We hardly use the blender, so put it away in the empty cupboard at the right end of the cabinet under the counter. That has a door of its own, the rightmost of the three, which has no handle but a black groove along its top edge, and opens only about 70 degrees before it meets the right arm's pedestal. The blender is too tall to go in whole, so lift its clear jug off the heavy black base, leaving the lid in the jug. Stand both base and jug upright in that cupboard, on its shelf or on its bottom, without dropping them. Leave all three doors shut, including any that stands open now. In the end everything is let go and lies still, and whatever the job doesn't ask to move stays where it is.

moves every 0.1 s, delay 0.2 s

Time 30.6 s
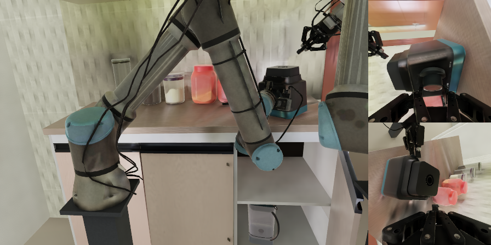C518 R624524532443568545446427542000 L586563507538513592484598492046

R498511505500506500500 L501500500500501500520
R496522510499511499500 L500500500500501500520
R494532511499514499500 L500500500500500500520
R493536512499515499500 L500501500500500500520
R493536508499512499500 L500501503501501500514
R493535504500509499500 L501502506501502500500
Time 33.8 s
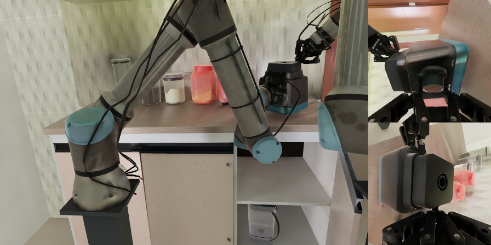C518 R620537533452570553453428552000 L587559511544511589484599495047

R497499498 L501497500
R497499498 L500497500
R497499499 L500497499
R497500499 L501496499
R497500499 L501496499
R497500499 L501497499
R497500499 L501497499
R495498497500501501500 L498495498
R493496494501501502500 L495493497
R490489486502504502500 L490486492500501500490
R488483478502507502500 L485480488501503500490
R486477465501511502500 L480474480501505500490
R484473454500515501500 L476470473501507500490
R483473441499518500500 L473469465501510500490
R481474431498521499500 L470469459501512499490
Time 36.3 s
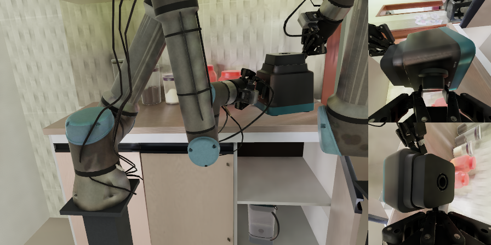C518 R606526477493575566491434575000 L565548478571508570484599505047

R491559426497524501500 L499555460501515499490
R494568434498522501500 L503565466501515499490
R497576447499520501500 L507573475501513499490
R499582456500519500500 L510579482501512499490
R502585467501517500500 L513583490501511499490
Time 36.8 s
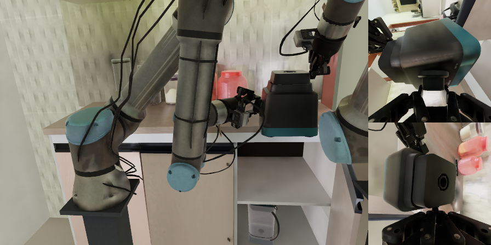C518 R604540455508577563509437577000 L564561467580507560486599508047

R505587476502516500500 L516585497501509498490
R506588487503514500500 L517586505501508498490
R507588495503513500500 L517587512501506498490
R506588504503511500500 L516587519501504498490
R506588510503510500500 L516587524
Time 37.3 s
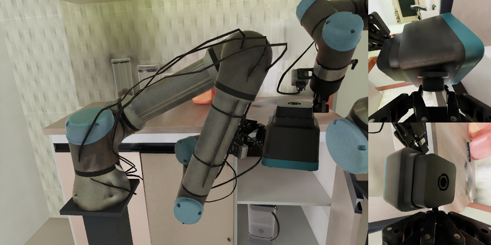C518 R606568446521577561524436573000 L568589465586505551487599511047

R505588516502509500500 L514586528501500498490
R505588520501508500500 L513586531501498498490
R506585523502507500500 L513583533501496498490
R507583526503506500500 L514580534501495498490
R510576527505505499500 L516573534501494498490
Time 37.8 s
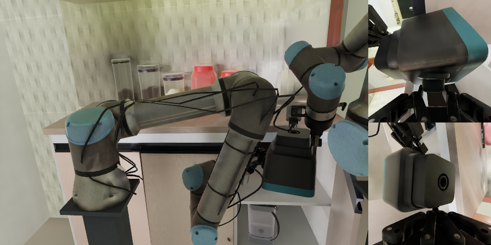C518 R608594450528575560531434569000 L572615473586503551489599512047

R513569528506504498500 L517567534501493498490
R516559528508503497500 L519557532501492498490
R518550527510503495500 L521548531501491498490
R520540527512502494500 L523538531501491498490
R522531527514502493500 L525530530501491498490
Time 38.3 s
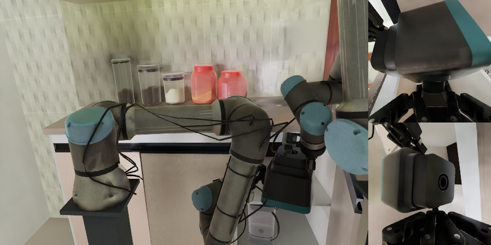C518 R612615459533571563532429563000 L577636484582501557490599513047

R524523528515501493500 L526522530501492498490
R525517528515501493500 L528516530501492499490
R519510522512500494500 L522510523501494499490
R513506515508500496500 L515505515501496499490
R507503509505500498500 L509502508
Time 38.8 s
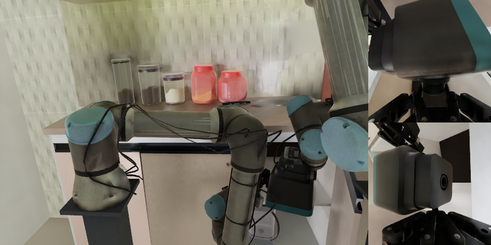C518 R619623467539558571528419551000 L585644493577499564490599513047

R503502504 L505501504
R501501502 L503500501
L502500500
hold
hold
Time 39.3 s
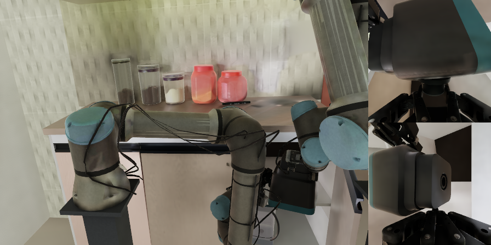C518 R621624469540555574526416548000 L587645495575498566490599513047

hold
R501503502501499499500 L503501501
R504505504 L505503503500498500490
R509506511505499497500 L510505510
R513507517508499496500 L514506516500496500490
R517507527511498494500 L518506526500495500490
R520507536513498493500 L521507535500495499490
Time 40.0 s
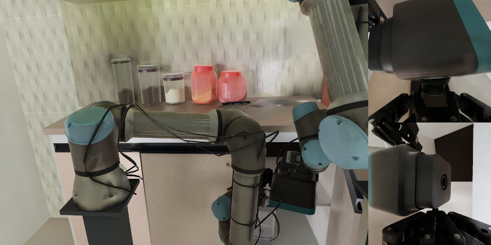C518 R623625470541552575525415546000 L588646497574498567490599513047

R522508545515496493500 L522508542500494499490
R523510551516495492500 L522509547500494499490
R522512556516494493500 L519511549500493500490
R520513559516492493500 L516513550500492500490
R515511559512490494500 L510511548500491500490
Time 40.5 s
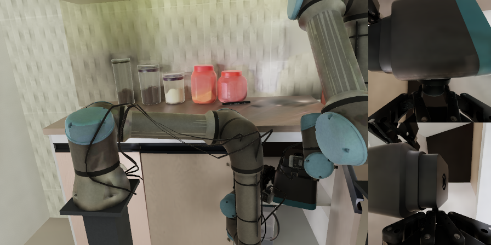C518 R628627481542540582518408535000 L593648507570498571490599513047

R511509559509488496500 L505508546500489500490
R506505557505487498500 L499504542500488500490
R502503555501486499500 L495502539500487500490
R498503549497487501500 L492502533500487500490
R496504544493488502500 L491503527500488499490
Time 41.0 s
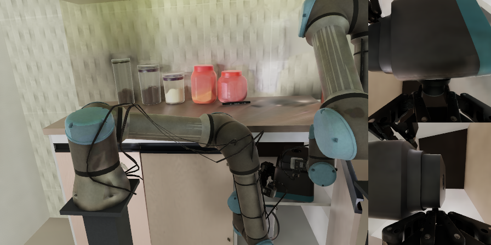C518 R633630500534527590510404525000 L595651522562498579488599512047

R496505531494491502500 L493505519500491499490
R497507520495494501500 L496507511500494499490
R497507511497496501500 L498507506500497500490
R498508506 L500507502
R498507503 L501507501
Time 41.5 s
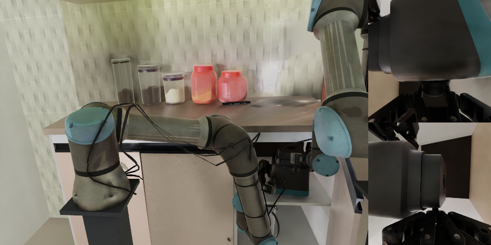C518 R633632510525532591508405531000 L593653529553498585487599510047

R498507502 L501508500
R498505501 L501506499
R498503501 L501504499
R499501501 L501502499
L501502499
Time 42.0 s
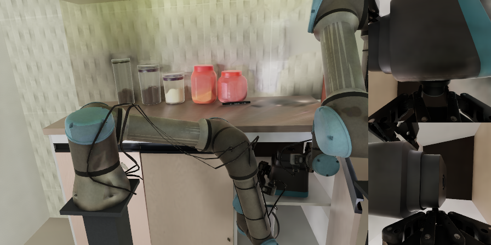C518 R633634511524533591508406532000 L593655530553498585487599510047

L501501499
L502501498
L502501498
L502501498
L502501498
L502501498
L502501498
L502501498
L502501498
R500501499 L502501498500500500514
R500502499 L502502498500500500508
R503502499 L502502498500500500523
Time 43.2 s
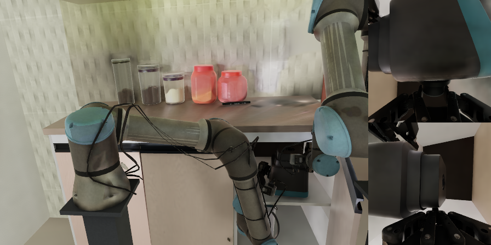C518 R633634511523533591508406532000 L593655530553498585487599510047

R505502498 L502503498500500500523
R505501498 L501503499500500500518
R505500498 L500503500500500500515
R503500498 L499502500
R502500499
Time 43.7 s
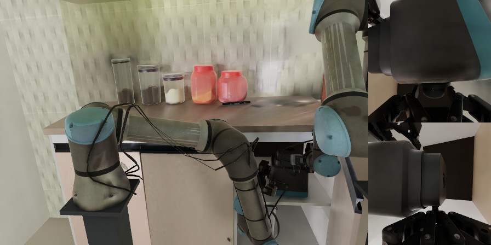C518 R633634511523533592508406532000 L593655529553497585488599511070

hold
R501496492503503499500 L496501495
R502493484506505498500 L493501490
R503493472507509498500 L486501477
R503495462507511498500 L479501466
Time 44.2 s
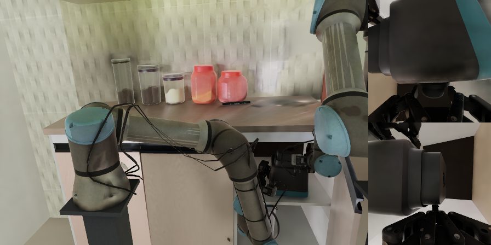C518 R634634510524532592508405531000 L593656529553497585488599511071

R501496454504512499500 L477485445499500502500
R499497448502513500500 L476470427498500504500
R494494444497512501500 L477456412498504507500
R490491441493512503500 L478446403497508509500
R485488440489510505500 L478437402496513512500
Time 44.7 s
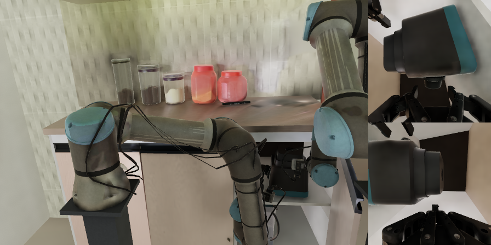C518 R634632497535527590510404525000 L587653514553500585485598510071

R482486440487509506500 L479432404495516513500
R479487442485507507500 L478423412494519515500
R478488444484505507500 L477417420492521515500
R476489452482502504500 L475408433490520514500
R474489459480500501500 L473401443489520513500
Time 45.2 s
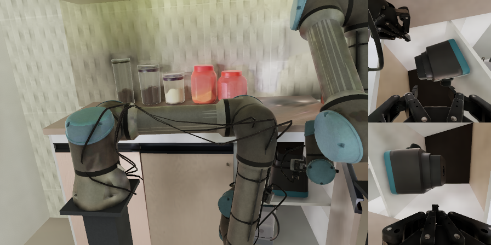C518 R628629480541540582519409536000 L580634486565511575473596508071

R474486466477496496500 L471393459487517510500
R475483471475494492500 L468388472485514507500
R478478474473491489500 L464385490484509502500
R480473475471488488500 L460384504483505498500
R484468475469486487500 L454386521485500494500
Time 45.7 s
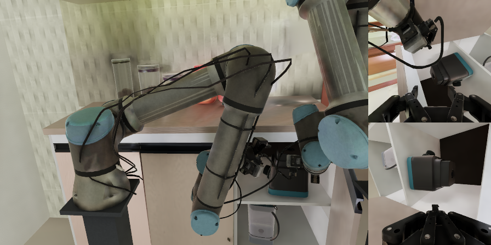C518 R621626469540558571516419557000 L573603472575528560464593502071

R488464475467485487500 L449389533486495491500
R493459474466484489500 L442396546490490490500
R497456474465484490500 L436402556493486489500
R502453473465484493500 L429413562496483489500
R506451473465485495500 L424422565499480490500
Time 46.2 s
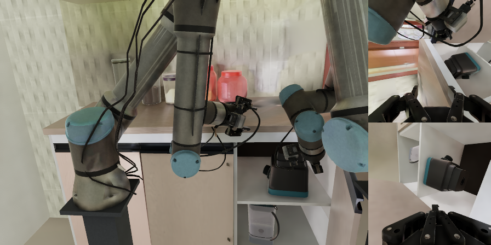C518 R617617461539574554496442581000 L559569481575531558471595487071

R511451472465487498500 L421434562501479491500
R515451472466489501500 L419443559502479493500
R521453471466492505500 L424455550503481494517
R525455470467495508500 L430465541503483495517
R529459468468498511500 L449476528503488497517
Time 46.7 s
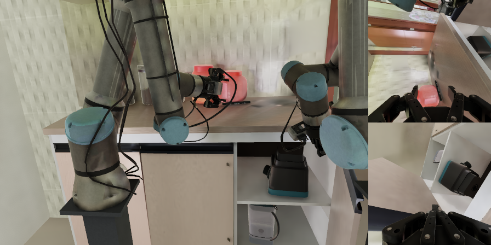C518 R620603453535589529482476595000 L537548499565524572483597483071

R532462467469501514500 L466485517502492498517
R533468465470505518500 L480492509501495499500
R534472465472508521500 L489496505
R533479464475512524500 L494498502
R531485463477515527500 L496499501
